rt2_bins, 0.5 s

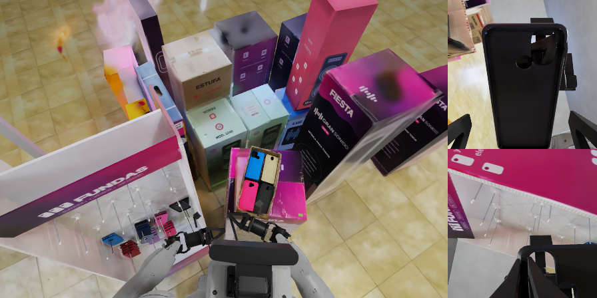R 358 43 280, 35 93 9, 27 0 -96, 7. L 302 76 226, 31 -95 8, -26 0 97, 88. Camera 71 54 1348, 49 3 -87, 6 -100 0

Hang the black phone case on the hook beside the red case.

0 127 129 128 128 128 129 255 133 117 131 129 127 127 0
